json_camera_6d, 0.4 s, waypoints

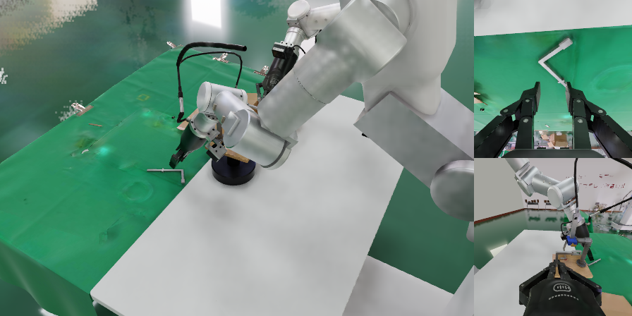R 76 -134 1355, -38 90 -23, -90 -31 32, 7. L -197 10 1408, -42 43 80, -56 57 -60, 35. Camera 1033, 0 -73 -68
{"right": {"position": [0.076, -0.134, 1.355], "rotation": [-0.213, -0.325, -0.921, -0.899, -0.305, 0.315], "gripper": 0.007}, "left": {"position": [-0.197, 0.010, 1.408], "rotation": [0.713, 0.701, -0.006, -0.562, 0.567, -0.602], "gripper": 0.035}}

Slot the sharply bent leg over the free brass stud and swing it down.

{"right": {"position": [0.069, -0.126, 1.345], "rotation": [-0.211, -0.330, -0.920, -0.898, -0.306, 0.316], "gripper": 0.000}, "left": {"position": [-0.198, 0.010, 1.408], "rotation": [0.713, 0.701, -0.006, -0.562, 0.567, -0.603], "gripper": 0.035}}
